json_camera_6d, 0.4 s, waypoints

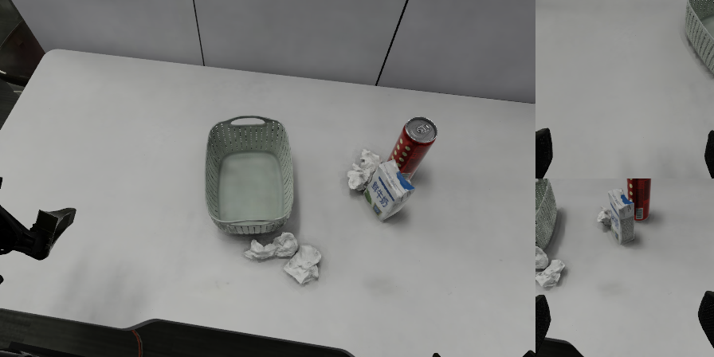R 241 206 445, -6 -51 86, 100 0 7, 100. L -298 29 505, 16 -18 97, 92 37 -8, 100. Camera 710, 0 -48 -87
{"right": {"position": [0.241, 0.206, 0.445], "rotation": [0.035, -0.861, -0.508, 0.997, -0.003, 0.073], "gripper": 0.100}, "left": {"position": [-0.298, 0.029, 0.505], "rotation": [0.344, -0.910, -0.231, 0.925, 0.371, -0.083], "gripper": 0.100}}

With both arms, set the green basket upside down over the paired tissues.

{"right": {"position": [0.241, 0.206, 0.445], "rotation": [0.035, -0.861, -0.508, 0.997, -0.003, 0.072], "gripper": 0.100}, "left": {"position": [-0.249, -0.031, 0.530], "rotation": [0.548, -0.821, -0.162, 0.800, 0.570, -0.186], "gripper": 0.100}}
